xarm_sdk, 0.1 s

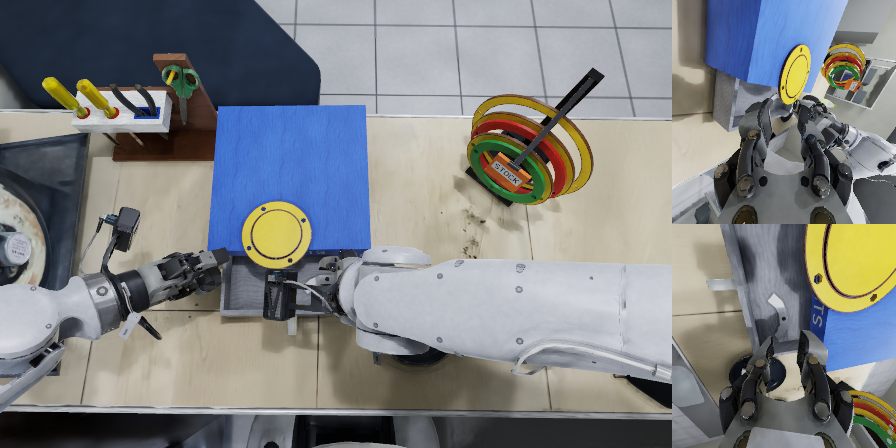R 332 41 101, 21 27 -94, 98 -3 21, 33. L 349 219 154, 44 -68 -58, 32 -49 81, 31. Camera 240 37 753, 28 0 -96, 1 -100 0
right.set_servo_cartesian([332.1, 41.3, 100.6, 167.5, -15.7, 92.0])
right.set_gripper_position(232)
left.set_servo_cartesian([349.4, 219.3, 154.1, 125.8, 0.5, 32.9])
left.set_gripper_position(220)

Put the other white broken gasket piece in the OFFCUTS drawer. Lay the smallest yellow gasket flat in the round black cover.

right.set_servo_cartesian([315.0, 7.6, 104.5, 173.5, -9.5, 94.4])
right.set_gripper_position(235)
left.set_servo_cartesian([334.8, 201.5, 131.2, 111.5, -0.1, 37.3])
left.set_gripper_position(212)
